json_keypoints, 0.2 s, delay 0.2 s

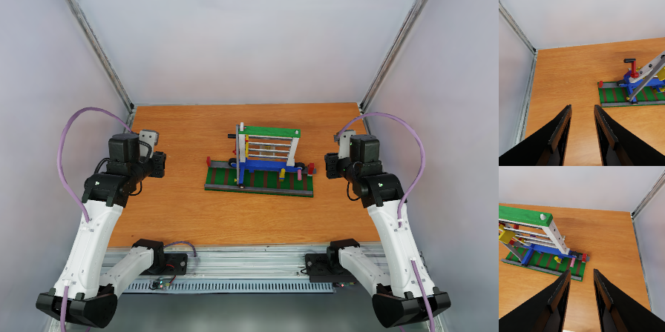R 263 -268 278, 75 11 -65, 14 -99 0, 31. L 263 270 284, 76 -10 -65, -13 -99 -1, 32. Camera -173 -9 944, 52 0 -85, 0 -100 0
{"right": {"points": [172.8, -280.4, 356.0, 259.5, -242.5, 277.9, 266.5, -292.7, 277.8]}, "left": {"points": [172.5, 281.7, 361.1, 260.0, 244.5, 283.5, 266.8, 295.8, 283.9]}}

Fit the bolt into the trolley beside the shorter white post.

{"right": {"points": [172.8, -280.6, 355.9, 259.5, -242.6, 277.9, 266.5, -292.8, 277.7]}, "left": {"points": [173.6, 282.4, 358.7, 260.9, 244.4, 281.1, 268.1, 296.0, 281.4]}}
